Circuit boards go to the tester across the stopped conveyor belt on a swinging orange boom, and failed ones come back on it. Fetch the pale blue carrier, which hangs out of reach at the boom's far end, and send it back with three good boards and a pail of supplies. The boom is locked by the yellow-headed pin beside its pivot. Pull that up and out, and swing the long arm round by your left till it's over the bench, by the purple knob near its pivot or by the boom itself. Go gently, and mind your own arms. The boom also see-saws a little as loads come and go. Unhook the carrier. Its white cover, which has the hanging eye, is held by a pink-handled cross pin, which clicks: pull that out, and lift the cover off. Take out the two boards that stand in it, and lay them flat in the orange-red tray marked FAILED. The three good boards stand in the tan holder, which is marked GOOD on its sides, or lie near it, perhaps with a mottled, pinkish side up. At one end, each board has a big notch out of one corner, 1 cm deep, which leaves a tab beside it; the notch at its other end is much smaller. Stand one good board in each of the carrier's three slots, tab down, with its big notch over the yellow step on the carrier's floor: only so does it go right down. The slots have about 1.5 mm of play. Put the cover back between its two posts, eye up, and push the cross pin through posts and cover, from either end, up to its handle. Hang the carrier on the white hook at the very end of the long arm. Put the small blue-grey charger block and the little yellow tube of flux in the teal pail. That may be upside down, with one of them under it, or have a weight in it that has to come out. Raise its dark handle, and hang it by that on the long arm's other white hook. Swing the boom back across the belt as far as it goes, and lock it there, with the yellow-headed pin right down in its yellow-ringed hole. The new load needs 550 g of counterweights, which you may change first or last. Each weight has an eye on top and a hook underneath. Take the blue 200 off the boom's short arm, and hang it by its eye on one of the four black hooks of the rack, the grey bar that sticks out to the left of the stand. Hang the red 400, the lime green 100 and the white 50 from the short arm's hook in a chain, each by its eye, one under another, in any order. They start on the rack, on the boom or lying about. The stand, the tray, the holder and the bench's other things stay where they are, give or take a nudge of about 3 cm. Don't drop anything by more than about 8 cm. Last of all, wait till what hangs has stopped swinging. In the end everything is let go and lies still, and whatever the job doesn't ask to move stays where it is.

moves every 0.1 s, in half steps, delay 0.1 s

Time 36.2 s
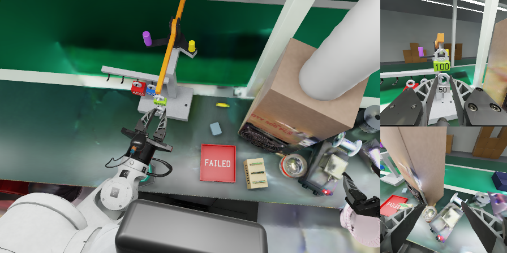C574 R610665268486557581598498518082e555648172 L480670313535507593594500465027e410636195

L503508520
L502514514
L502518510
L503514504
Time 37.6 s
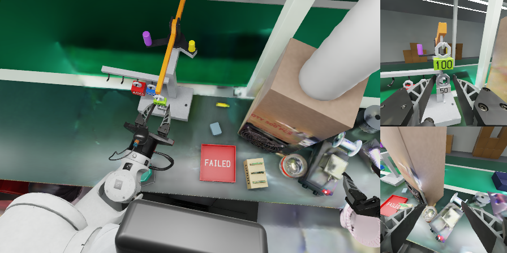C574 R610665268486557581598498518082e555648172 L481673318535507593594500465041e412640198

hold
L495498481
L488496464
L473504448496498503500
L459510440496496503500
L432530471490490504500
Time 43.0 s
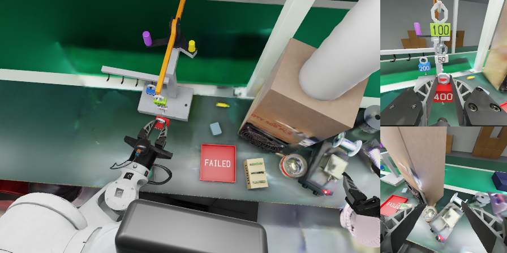C574 R610665268486557581598498518082e555648172 L479687310533524591594501466027e410637196

L500494502
hold
hold
hold
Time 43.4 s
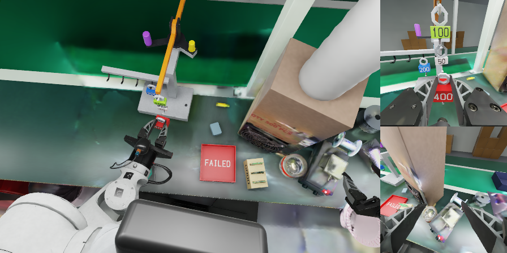C574 R610665268486557581598498518082e555648172 L479686310533523591594501466027e410637196

hold
L503496508
L507492517
L508492525
L507496527
L504502526
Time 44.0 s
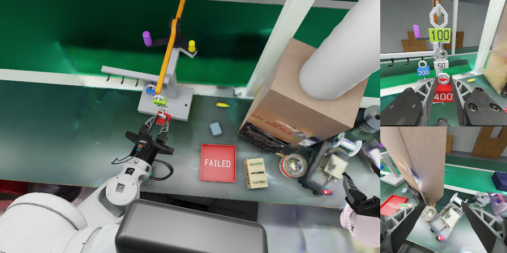C574 R610665268486557581598498518082e555648172 L480685313534523591594501465027e411639198

L503510520
L502514514
L502518510
L503524508
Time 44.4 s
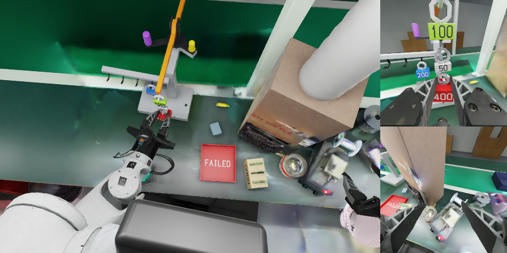C574 R610665268486557581598498518082e555648172 L481686317533523591594502465027e412641200

L503528508
L503532506
L503536504
L503534504
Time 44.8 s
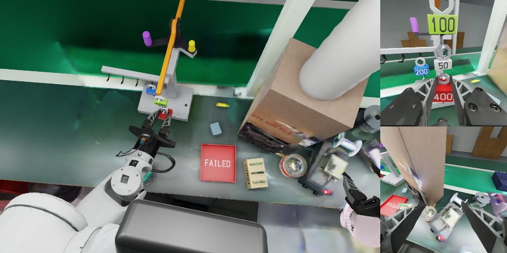C574 R610665268486557581598498518082e555648172 L481691319533522592594501466027e414644202

L503532504
L502522502
L502512500
L502506498
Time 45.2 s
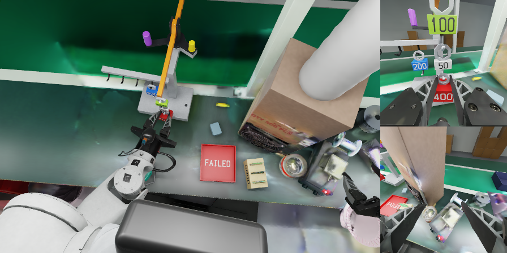C574 R610665268486557581598498518082e555648172 L481695320533522592594501466027e415645204

L502506498
L502506498
L500504498
L500504498
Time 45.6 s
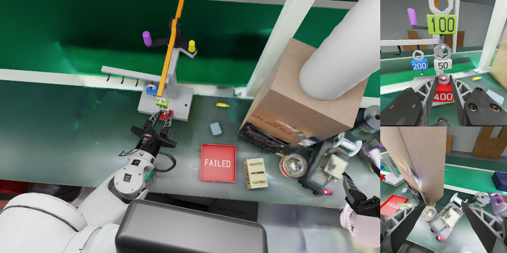C574 R610665268486557581598498518082e555648172 L481695320533523592594501466027e416645204

hold
hold
hold
hold
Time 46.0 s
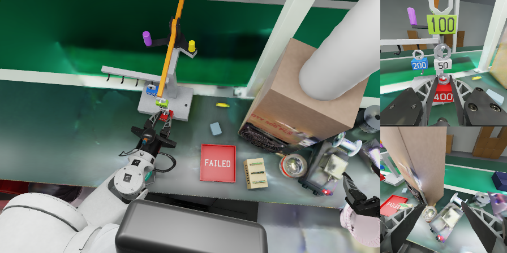C574 R610665268486557581598498518082e556647172 L481696320533523591594501466027e416645204

R498500502499498496500e505494493
R493500507496490489500e518480477
R479500518492480479500e539456455
R456504528493470473500e554432438
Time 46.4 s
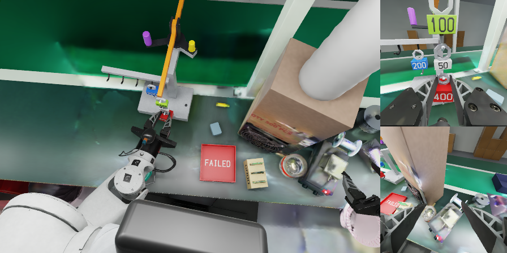C574 R610665269486559580597493522082e559644169 L481696320533523591594501466027e416645204

R422514530494462475500e564412434
R385526528493456483500e573396441
R351536517495454495500e579384454
R325542497495458507500e580380472
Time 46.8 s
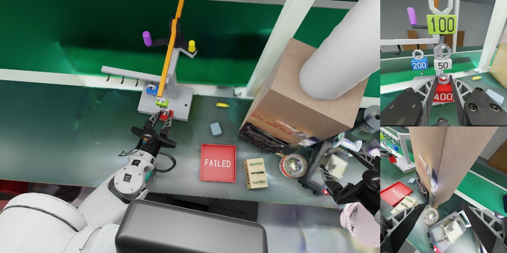C574 R593666276476563574585478547082e572627158 L481696320533523591594501466027e416645204

R315542475493464519500e575388489
R321532460493470528500e568402507
R346524451491480528500e558420517
R382514453490490524500e543442517
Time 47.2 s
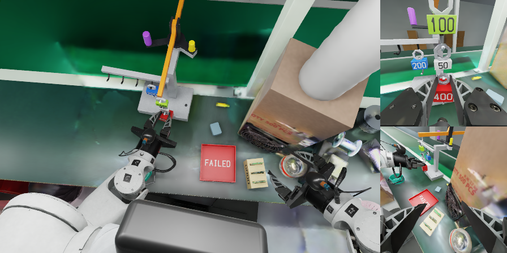C574 R558673273451560564574490566082e587606156 L481696320533523591594501466027e416645204

R429508465493494515500e524464512
R471504483495498507500e511486506
R491500495
hold
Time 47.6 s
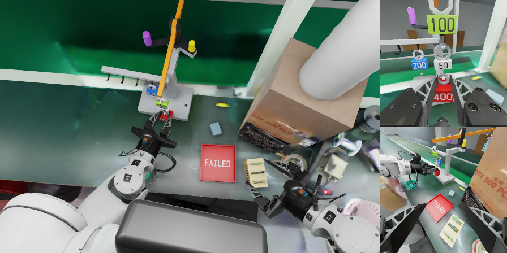C574 R546674268444557560572499569082e592599158 L481696320533523591594501466027e416645204

hold
hold
hold
R486496513502504502460 L500500500500500500516
R472492527505508503460 L500500500500500500516
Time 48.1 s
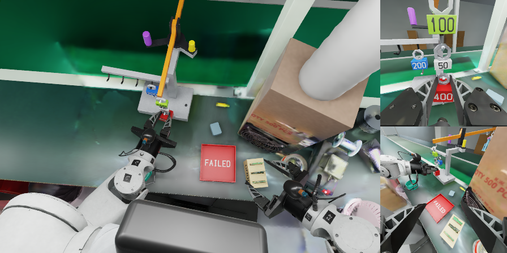C574 R545674268444557560573500568075e592600158 L481696320533523591594501466028e415645203

R448482553509514505469e489560508 L493496483500500500513
R434476574513520506488e492586522 L488490466
R421466597516522509500 L474478456498502502500
R419470607516520509500 L466466455
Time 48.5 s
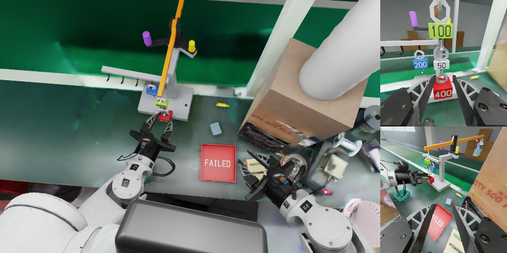C574 R536672280452552570582498558038e591613162 L480694315534523591594501465041e413642201

R423466617518518509500 L452436478493506505500
R429468620516518509500 L441410498489510506500
R434466623516518509500 L435386513491514508500
R438468624515518507500 L437388513489516508500
